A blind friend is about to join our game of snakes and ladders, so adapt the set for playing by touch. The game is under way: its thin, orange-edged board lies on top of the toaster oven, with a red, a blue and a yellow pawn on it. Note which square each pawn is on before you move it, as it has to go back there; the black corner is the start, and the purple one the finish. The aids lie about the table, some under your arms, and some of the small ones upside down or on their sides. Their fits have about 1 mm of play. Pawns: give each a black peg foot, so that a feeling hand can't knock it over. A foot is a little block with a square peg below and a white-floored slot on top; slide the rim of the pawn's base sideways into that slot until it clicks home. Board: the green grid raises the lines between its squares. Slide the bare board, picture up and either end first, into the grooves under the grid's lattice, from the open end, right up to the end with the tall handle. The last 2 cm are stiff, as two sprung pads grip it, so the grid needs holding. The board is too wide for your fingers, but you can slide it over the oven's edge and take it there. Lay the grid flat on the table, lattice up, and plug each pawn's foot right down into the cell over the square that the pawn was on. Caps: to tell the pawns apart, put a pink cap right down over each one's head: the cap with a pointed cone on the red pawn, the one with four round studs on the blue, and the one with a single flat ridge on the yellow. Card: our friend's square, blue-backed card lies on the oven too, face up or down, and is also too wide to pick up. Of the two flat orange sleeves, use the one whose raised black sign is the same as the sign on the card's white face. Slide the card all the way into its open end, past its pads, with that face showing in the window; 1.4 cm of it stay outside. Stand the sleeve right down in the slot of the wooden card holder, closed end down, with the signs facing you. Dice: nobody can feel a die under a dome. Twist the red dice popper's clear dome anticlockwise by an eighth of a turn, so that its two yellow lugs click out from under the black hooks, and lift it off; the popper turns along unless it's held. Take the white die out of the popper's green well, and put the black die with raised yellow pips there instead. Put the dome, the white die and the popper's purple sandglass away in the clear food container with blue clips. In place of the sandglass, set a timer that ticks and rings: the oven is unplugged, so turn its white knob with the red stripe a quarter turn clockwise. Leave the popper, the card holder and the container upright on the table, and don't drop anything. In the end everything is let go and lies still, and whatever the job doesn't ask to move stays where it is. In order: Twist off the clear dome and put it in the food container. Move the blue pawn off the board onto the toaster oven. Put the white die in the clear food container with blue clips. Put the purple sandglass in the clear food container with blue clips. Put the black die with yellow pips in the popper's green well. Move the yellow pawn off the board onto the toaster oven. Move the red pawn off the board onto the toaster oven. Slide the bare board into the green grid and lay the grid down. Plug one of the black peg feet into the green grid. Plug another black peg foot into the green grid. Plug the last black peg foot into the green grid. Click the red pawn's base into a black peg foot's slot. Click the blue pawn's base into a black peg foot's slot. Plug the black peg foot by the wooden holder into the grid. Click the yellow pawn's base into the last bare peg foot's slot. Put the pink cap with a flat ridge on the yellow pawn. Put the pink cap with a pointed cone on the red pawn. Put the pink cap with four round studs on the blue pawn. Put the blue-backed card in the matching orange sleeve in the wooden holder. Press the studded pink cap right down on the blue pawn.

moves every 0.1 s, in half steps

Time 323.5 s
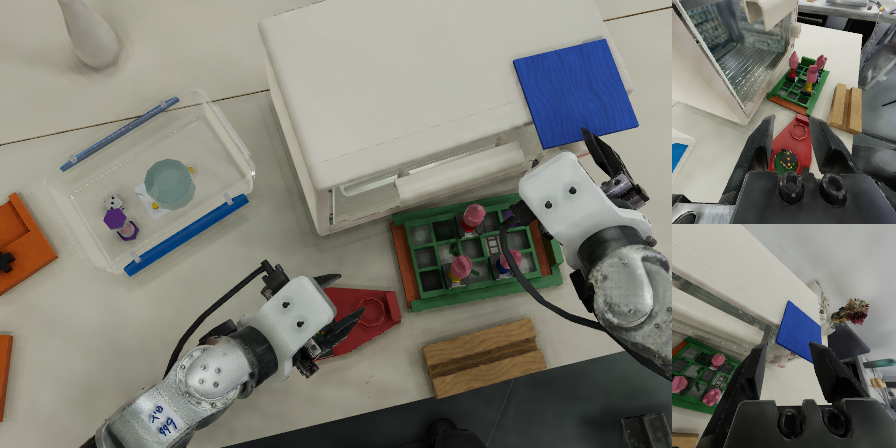C575 R549654307487543589569439540042e588638242 L505684281571546552560499420033e441665227

R499446483548480475495
R500444487549480472500
R506454488547482469500
R505456491546482467500
R502460490546482467500
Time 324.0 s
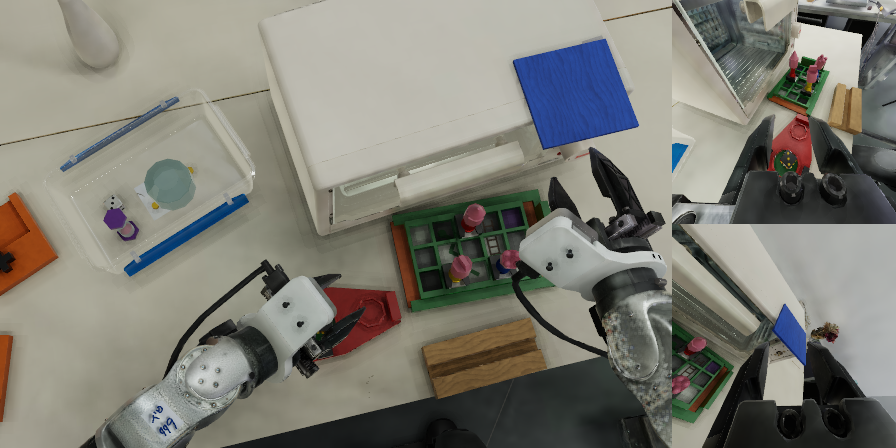C575 R552653302483526595549419531038e591644233 L505684281571546552560499420033e441665227

R501464493544482466500
R501470493544480466500
R500476496541480465500
R501484497538480464500e503484470
R504496503535480461500e502480481
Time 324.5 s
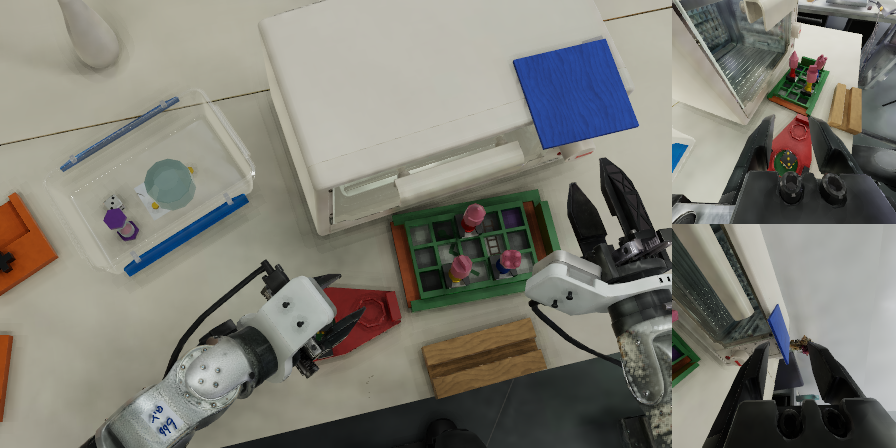C575 R555653301477510597524404515038e593644224 L505684281571546552560499420033e441665227

R507504506532480460500
R508506512526484470500
R508510512517488479500
R506510513511490486500
R504506509508490489500
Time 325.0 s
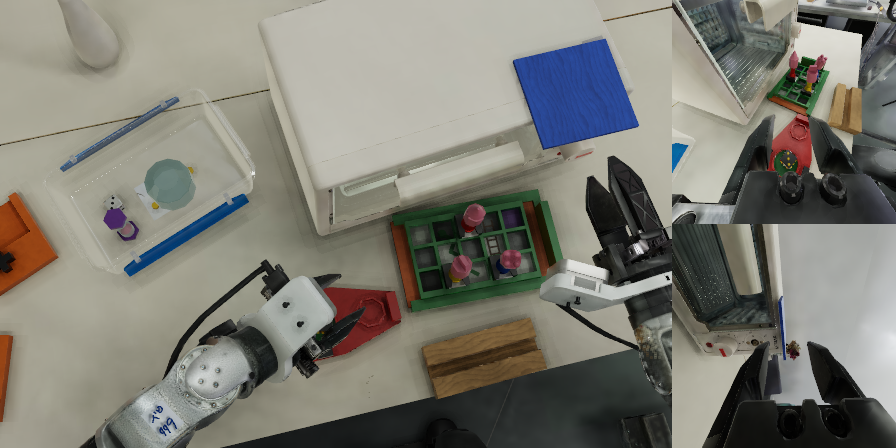C575 R559657303472503596505400505038e593641224 L505684281571546552560499420033e441665227

R502502508507492492500
R501502506508492494500
R499500507508492494500
R499502507506492495500
R498500505506494495500
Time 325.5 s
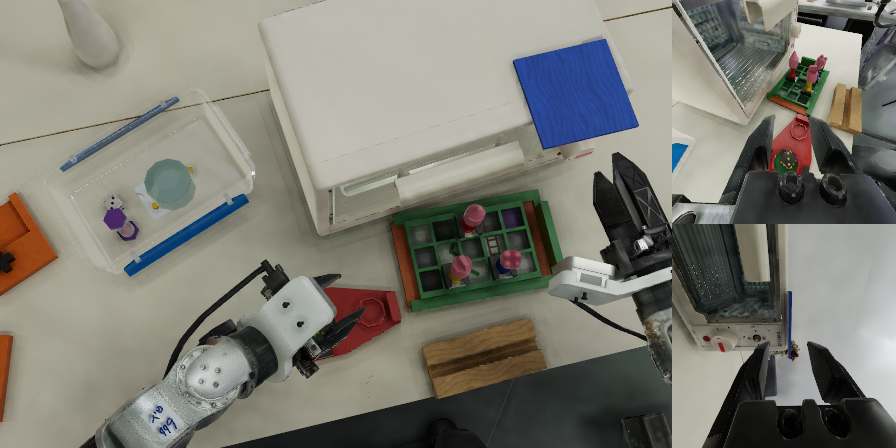C575 R562660305471502596500400502038e593641225 L505684281571546552560499420033e441665227

R495496503505494497500
R491492500504494498500
R489490501504494500500
R491488500504494500500
R491488500504496500500
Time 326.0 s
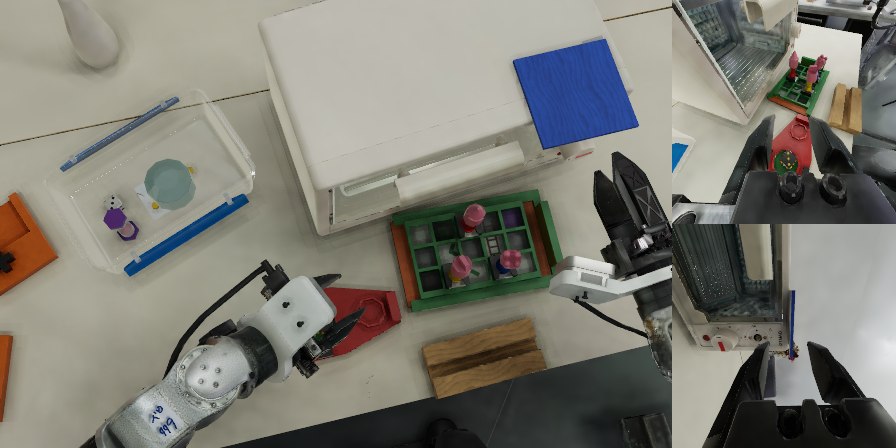C575 R562660305470502595499400502038e593641226 L505684281571546552560499420033e441665227

R493490499
R494492501
R496494500
hold
hold
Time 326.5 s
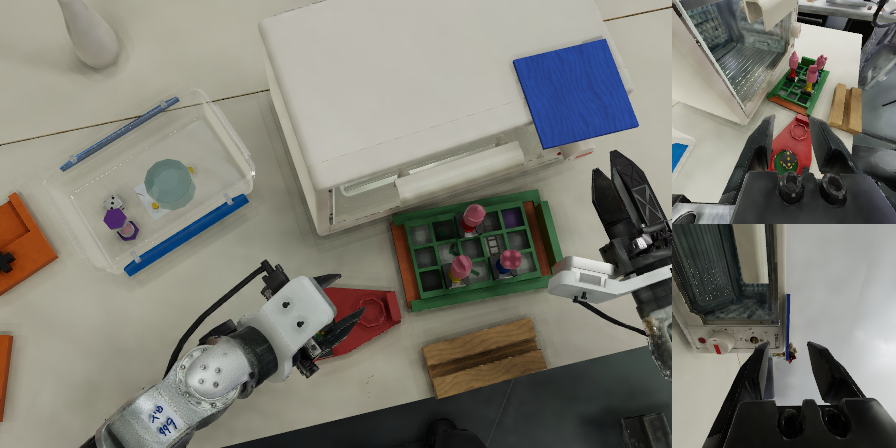C575 R561659305469500595499400500038e592641226 L505684281571546552560499420033e441665227

hold
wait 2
R494502512499500498494
R491500522499500498494
R490504525
R500512518
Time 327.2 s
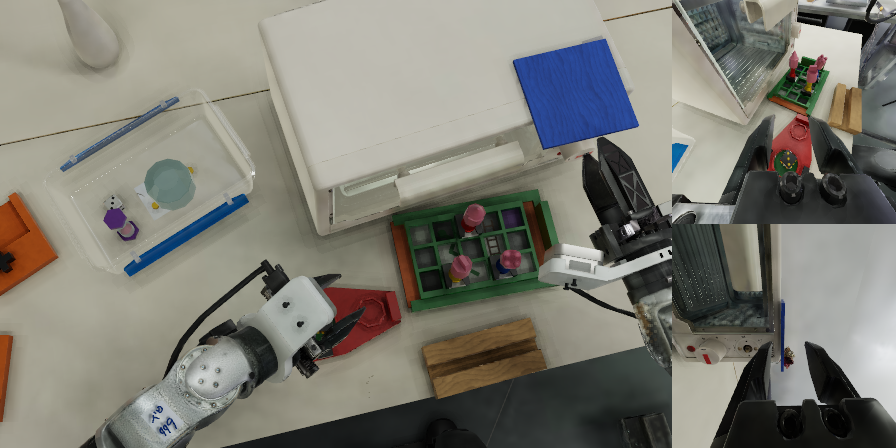C575 R558658308467499594498400499032e592640230 L505684281571546552560499420033e441665227

R502512514496502502493
R501510515498502501493
R499506516
R499508516
R499510516
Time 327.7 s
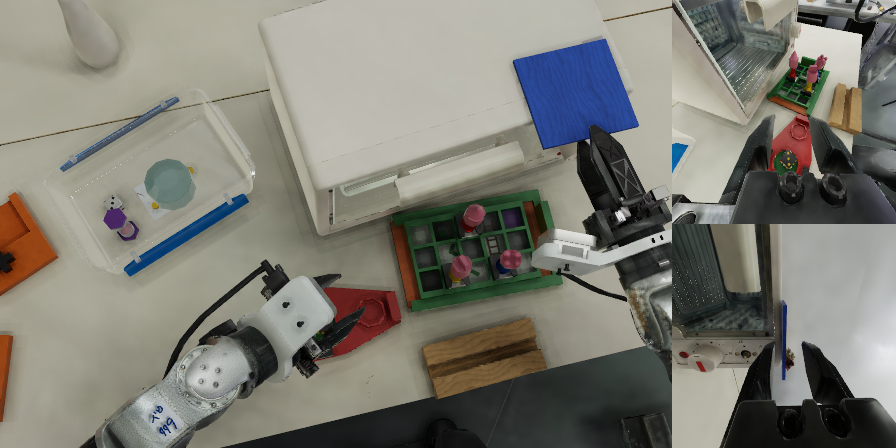C575 R557658312467499594499400498026e591641233 L505684281571546552560499420033e441665227

R502510513
R503510505
R505510502
R503504501498500501474
R503502501498500501474
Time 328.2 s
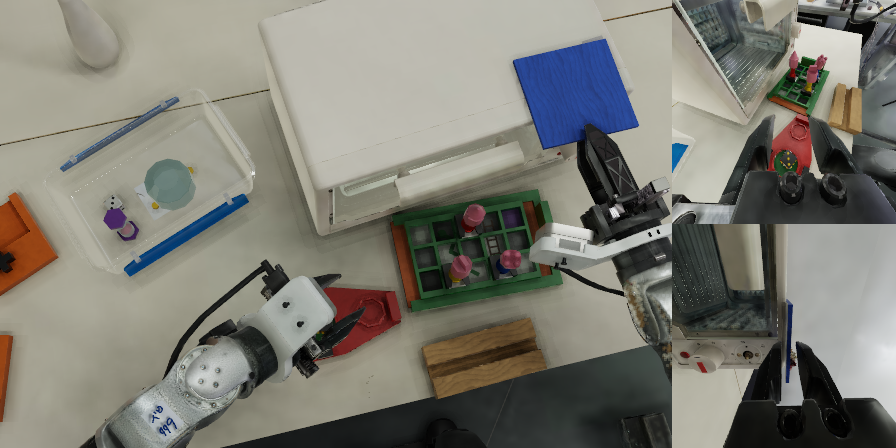C575 R557659313468500595499400499009e591642234 L505684281571546552560499420033e441665227

R503500501498500501487
hold
hold
hold
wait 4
R500486491 L470496497496490500500
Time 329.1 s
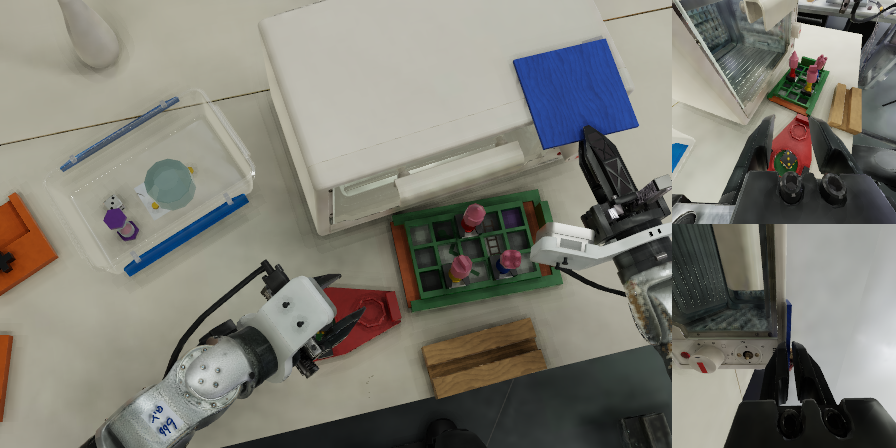C575 R557659313467501595499400500004e591641234 L504684281571547553560499420033e440664226

R500470480499498503496 L438494496492480502500
R499456474501498506496 L421490493490474502500
R483446482501492517496 L423486492491474500500
R466440489505488524496 L421488493491474500500
R461446492502486528496 L420488496492474502500
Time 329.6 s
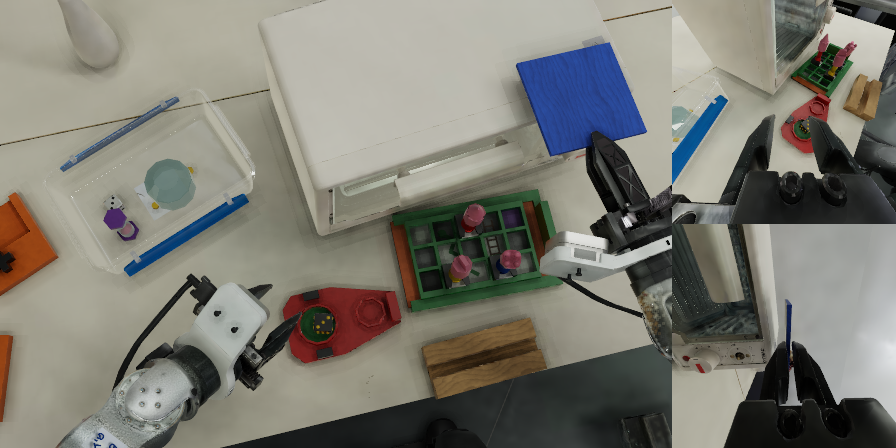C575 R556652309464501593506400503004e592639230 L487684279558554561574495433033e435658216

R462464489497486526496 L421486497494474501505
R461472487495484527496 L419488496494472501505
R461478487493484528496 L417490497494472501500
R461482487493484528496 L415488498495472503500
R461488487490484527496 L415488498495472503500
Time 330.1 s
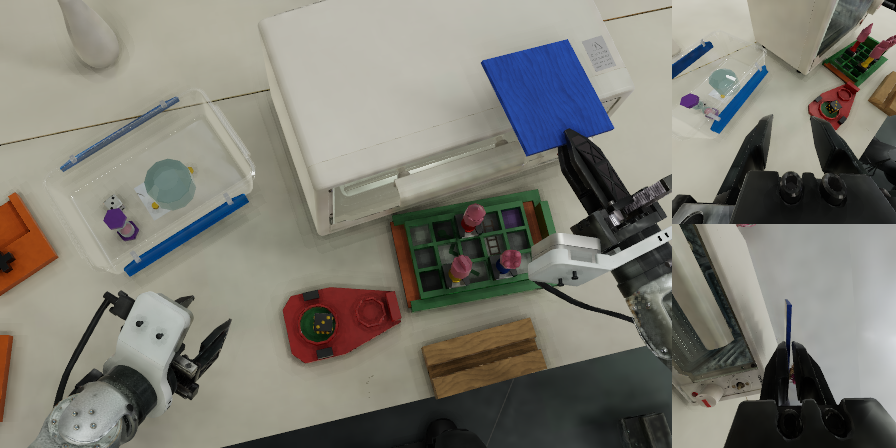C575 R548647307455497589524403509004e592640230 L469684277543560567587493450038e432649207

R460492486490482525496 L414490501495472503500e499478470
R459494484487482524496 L414488501496472502500e501486473
R457494485486482522496 L411490498495470503500
R457494485486482522496 L408494497494470505500
R457496485488480521496 L409492499494472505506
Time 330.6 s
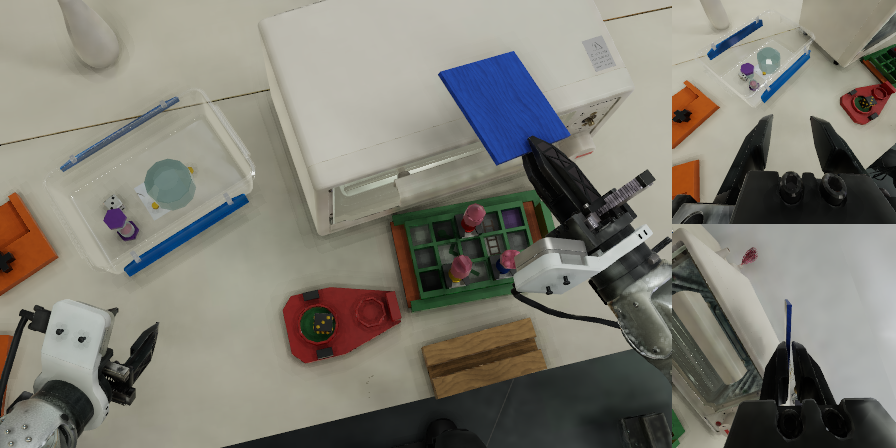C575 R540645304444496583538410521004e591640233 L451684275528565571595492470039e432645201

R459498484486480522496 L407494495494472505506
R459500484485480520496 L408498493494472505500
R462502485484482518496 L407498491494472507500
R460502486484480518496 L405500492494472507500
R460502486483480519496e496520515 L405502490493472508500
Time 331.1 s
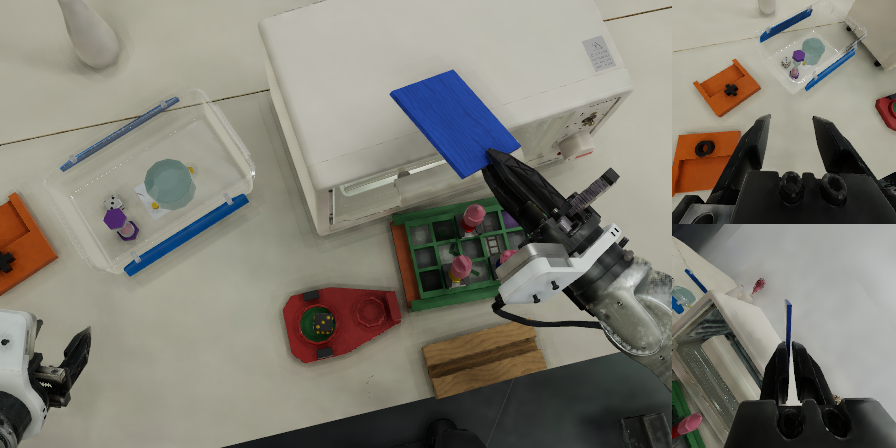C575 R531643301432495574545418536004e591641236 L433685273513569571599493489043e432644199

R460504486483480519496e494524516 L404506488494472510500
R462506485480480518496 L405512485492472511500
R462508485481480516496 L408514484494472510500
R455506484477476517496 L437510488494482507500
R447506481476472520496 L466502494498490505500
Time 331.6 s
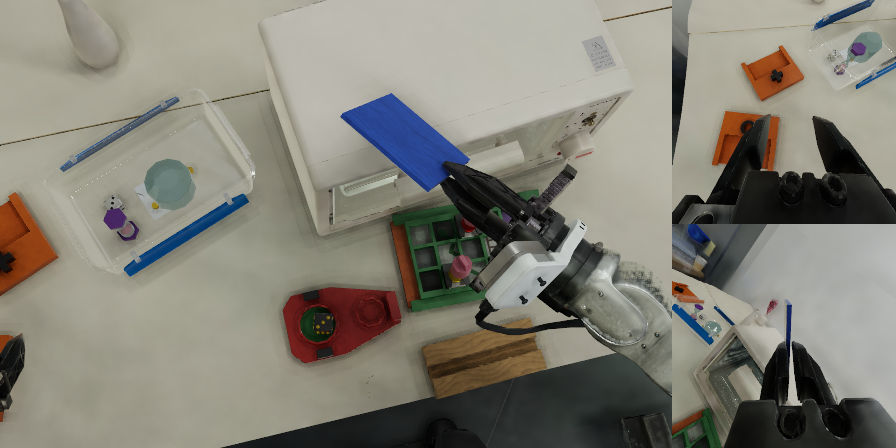C575 R522643298422494562548430553004e589646240 L417688271498573569600497506043e432643199

R441508479472470520496 L486498498
R441512479471470518496 L491496500
R441510477470470516496 L493496499
R441510479469468515496 L493496499
R441512477468468513496 L493496499
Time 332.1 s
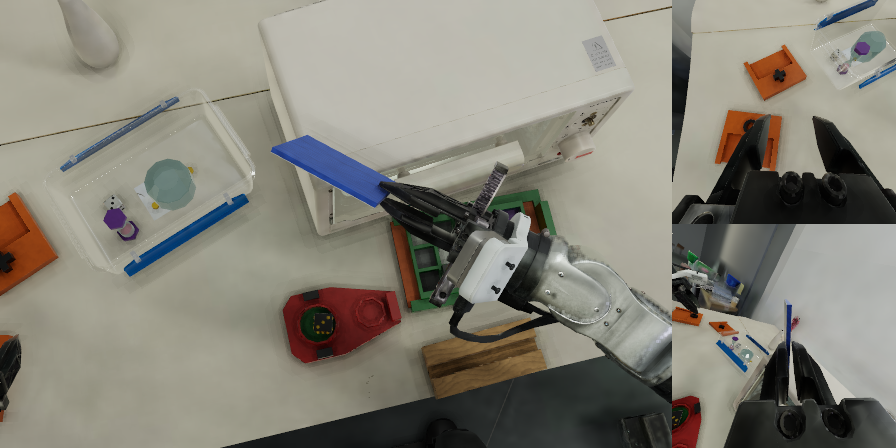C575 R509643294410493544541449576004e584653248 L417687270497573569600498507043e432643199

R441512479466468512496 L496498500
R441514477465468510496
R441512477466470507496
R442516476465470505496
R444516475464470504496
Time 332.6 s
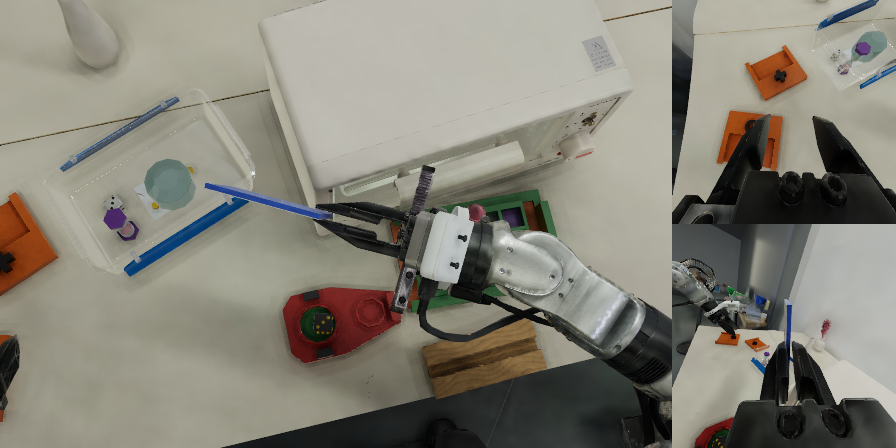C575 R497645290403494524525472593004e576657255 L416687270496573569600498507043e432643199

R448520478462472500496
R454520477466476498496
R467518482474482497496
R483518482481486498496
R492516484488490497496
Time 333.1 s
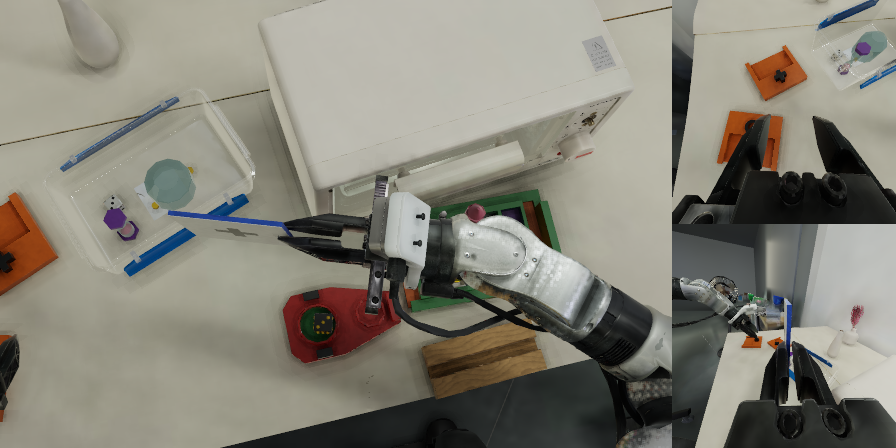C575 R491650288401500512512492599004e571659259 L416687270496573569600499507043e432643199

R497514484490492498496
R497514484492494497496
R498512486492494497496
R497512484493494499496
R497510484493492499496
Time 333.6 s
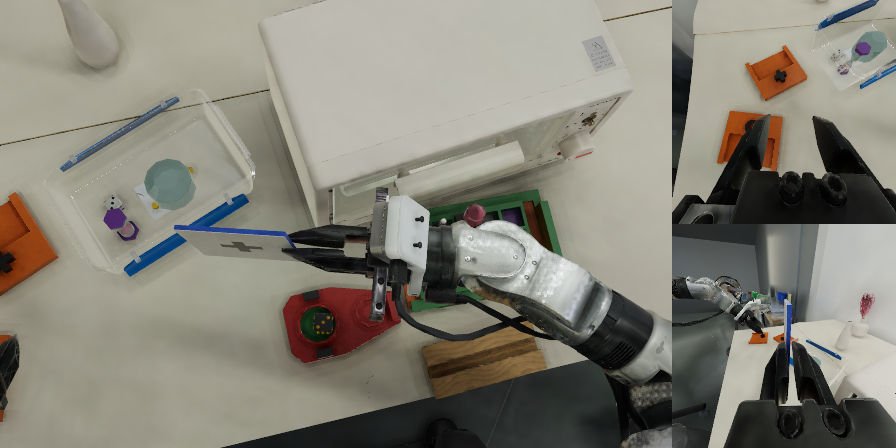C575 R492654286400503509509499600004e572659258 L416687270496573569600499507043e432643199

R498508486496494500496
R495500489
R497498493
R494494492
R494494492
R494494492
R494494492
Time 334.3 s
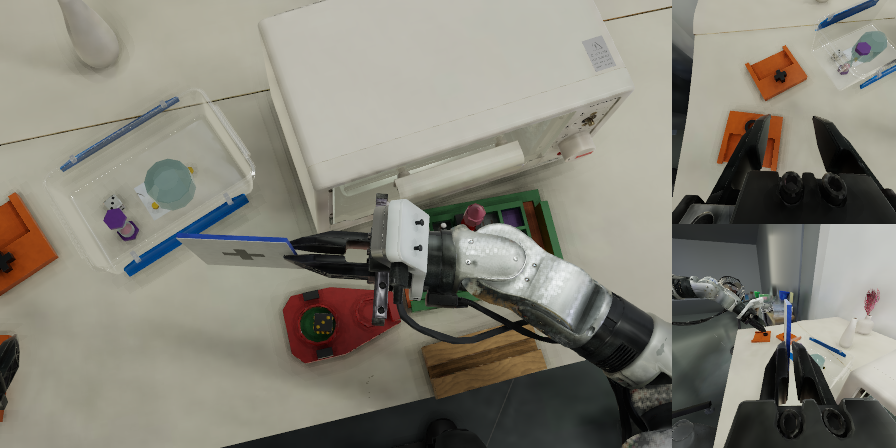C575 R492655285400503508508500600004e572659257 L416687270496573569600499507043e432643199

R495496494
R496496497
R497498499
hold
hold
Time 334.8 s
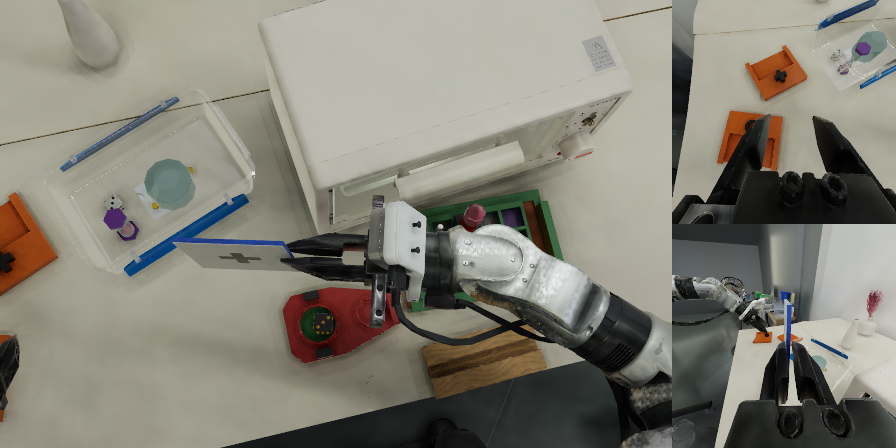C575 R491654284400503507507500600004e572659257 L416687270496573569600499507043e432644200

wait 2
L496506515503488501500
L494514529507474501500
L496524539509466500500
L498534534505464497500
L499532536504464500500
